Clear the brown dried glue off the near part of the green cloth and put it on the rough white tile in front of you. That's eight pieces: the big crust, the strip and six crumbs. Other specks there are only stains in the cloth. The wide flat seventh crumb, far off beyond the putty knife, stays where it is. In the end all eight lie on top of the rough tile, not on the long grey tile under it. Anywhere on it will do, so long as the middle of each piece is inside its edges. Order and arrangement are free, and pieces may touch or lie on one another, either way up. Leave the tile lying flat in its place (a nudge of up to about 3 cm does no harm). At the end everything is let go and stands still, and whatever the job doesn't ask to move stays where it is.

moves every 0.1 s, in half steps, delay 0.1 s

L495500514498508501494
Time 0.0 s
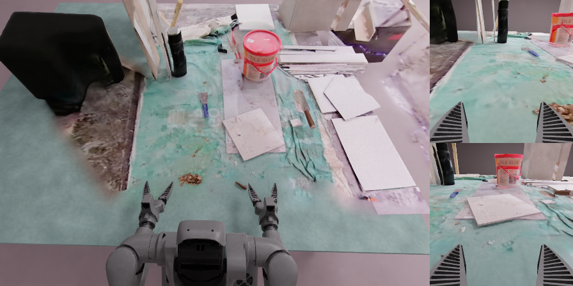C559 R556783360502537593600497499119e533731199 L427781361503537593600497498119e421727199

L490500527496518505494
L489498546498528507491
L487496555496534508495
L483496560494534509492
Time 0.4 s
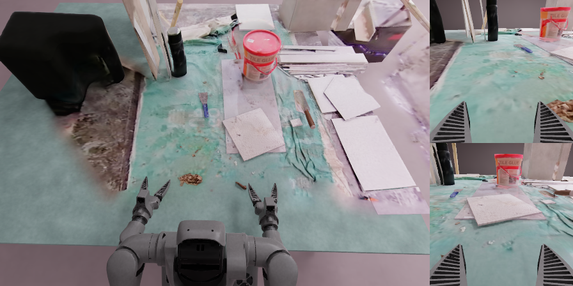C559 R556783360502537593600497499119e533731199 L423782368517540590598502481108e411736207

L485494564497534510494
L483494563498536511492
L477496562497536512495e387510603
L474494562498534514492
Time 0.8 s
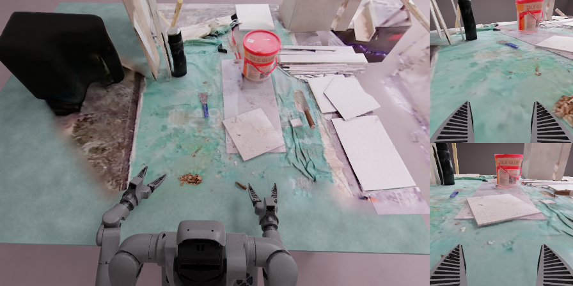C559 R556783360502537593600497499119e533731199 L420782378533544583591507460098e394744222

L474494562499534516494
L474492562499534516492
L469490561499532516494
L466488561500530517492
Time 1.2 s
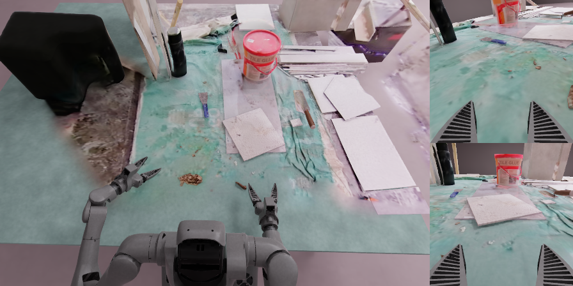C559 R556783360502537593600497499119e533731199 L415782389547550573578514440087e376740243

L463490560502530519494
L460490560503530520492
L457488560503530520494
L456486558506528521492
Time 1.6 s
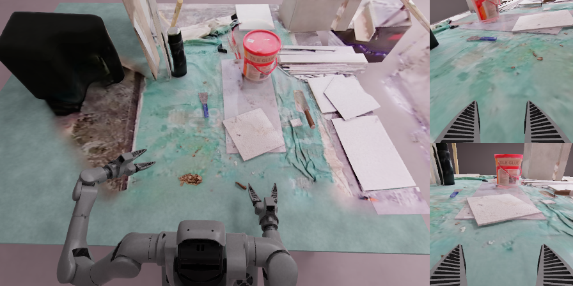C559 R556783360502537593600497499119e533731199 L409782400556557561561521424076e365731262

L452482559507526522495
L449482556505526524492e485420596
L443476558507526522494e493420600
L442470556508524524491
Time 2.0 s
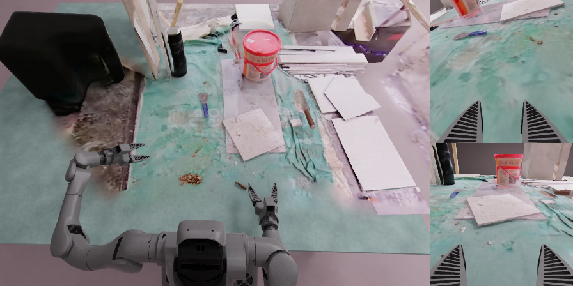C559 R556783360502537593600497499119e533731199 L401784409558565549541529414065e362720282

L442458559511522524494
L442458556511522524492
L444458555512522523495
L455464546512520519492
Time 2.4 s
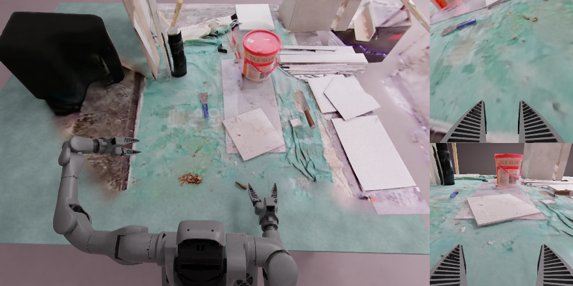C559 R556783360502537593600497499119e533731199 L390784416554574541520536409054e364713299

L456466538509516518494
L450462530508514521492
L450458527508514521495
L445470517505516524492
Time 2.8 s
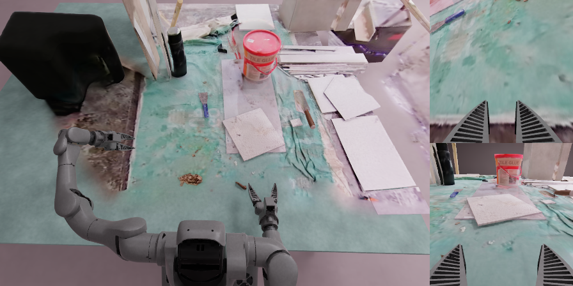C559 R556783360502537593600497499119e533731199 L381784420548580536503539408043e367704311

L438472511503516528494
L440470503500516530491
L444478492496514531494
L448482481493512530500
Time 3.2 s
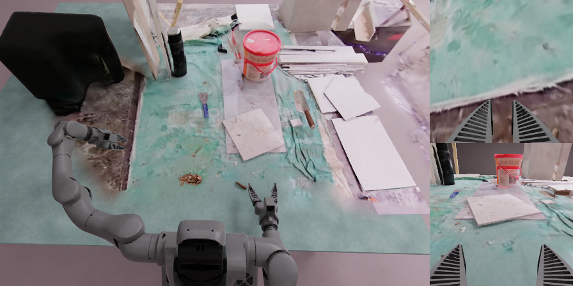C559 R556783360502537593600497499119e533731199 L369784418534590528485534407031e370694319

L454492469487512530500
L459496466485510526500
L468486477488506521500
L480486487492504516500
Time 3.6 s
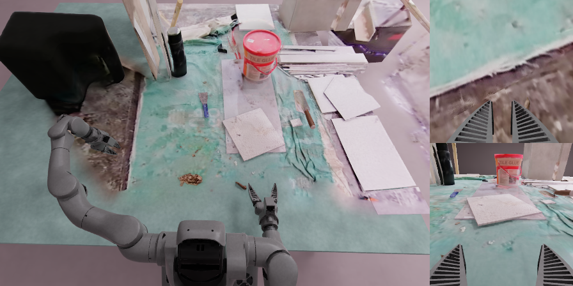C559 R556783360502537593600497499119e533731199 L360787409517597515472519406030e371686321

L485490486492504513500
L487496482491504512500
L490494487493502510500
L495494494496502508500
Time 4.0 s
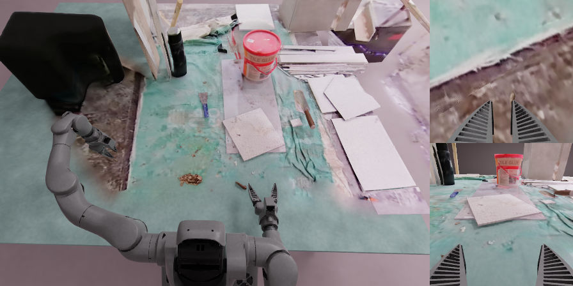C559 R556783360502537593600497499119e533731199 L356787404508599507469510406030e373682323

L495496494495502506500
L492502489495502506500
L498496497498502504500
L495500494496500505500
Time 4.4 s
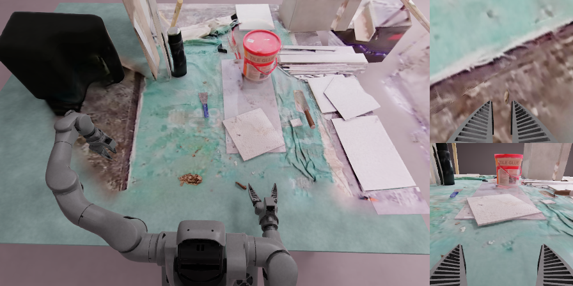C559 R556783360502537593600497499119e533731199 L355787403504600504467505406030e374679324

L492500493495500504500e514484512
L496498495497500502500e515480514
L501490504500502503500
L504488509
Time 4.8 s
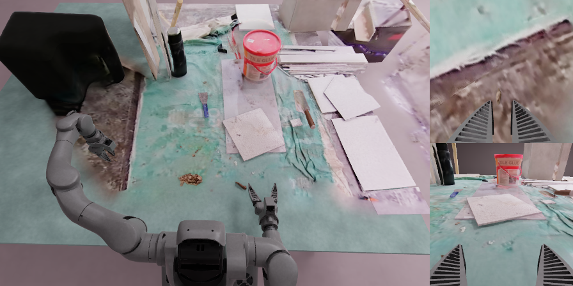C559 R556783360502537593600497499119e533731199 L354788400501600500467500406030e376678325

L504496505
hold
hold
L506516501500504500495
L508530501500508500495
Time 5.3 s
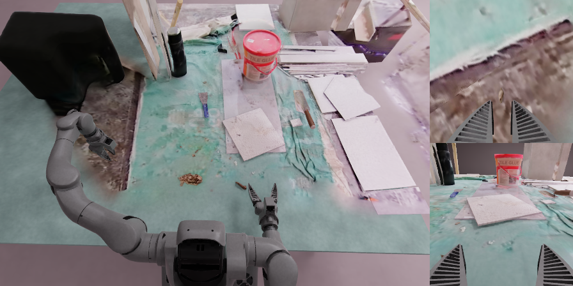C559 R556783360502537593600497499119e533731199 L354788401501600501466501406029e376677326

L508536497500510500495
L505532496498510501495
L502524496498506501495e512498513
L500520497498502501495e512494513
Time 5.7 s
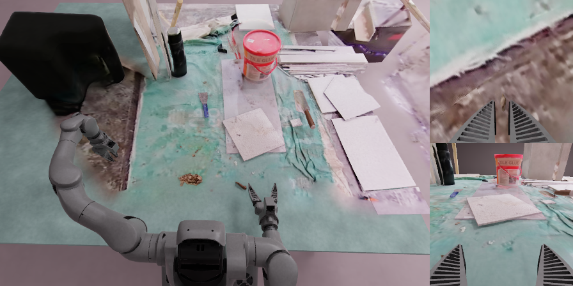C559 R556783360502537593600497499119e533731199 L355794400501600500461500408021e377679327

L504502509
L505504506
L502504503
L501506502
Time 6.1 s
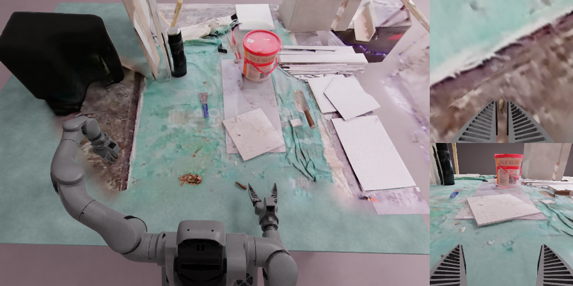C559 R556783360502537593600497499119e533731199 L355796400500600500460500408017e378679329

L503504500e510490507
L503504500e512488509
L500500500
L500500500
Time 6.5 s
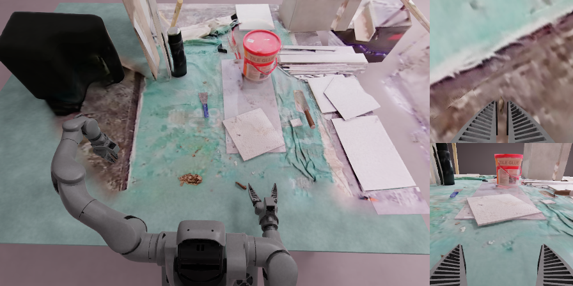C559 R556783360502537593600497499119e533731199 L356796400501600500461500408016e379678330

L497492502
L498492501
L500494500
hold
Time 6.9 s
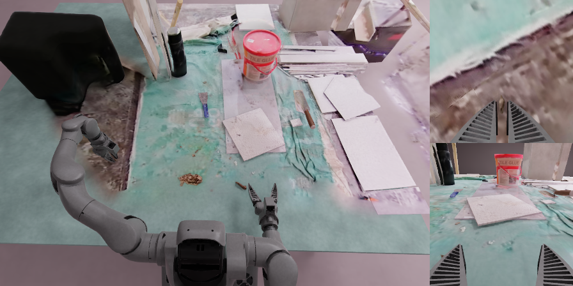C559 R556783360502537593600497499119e533731199 L355795401501600500461500408016e379678329

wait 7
L501498502
L501500502
L501502502
L501504502
L501504502e513492510
L500504503e515490514
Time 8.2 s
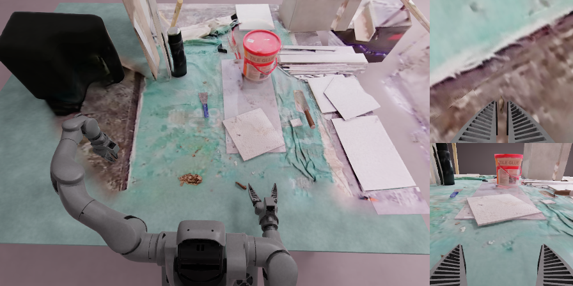C559 R556783360502537593600497499119e533731199 L355796400500600499460500408016e379678329

L504494512
L504498509
L504500505
L504502502502498499495
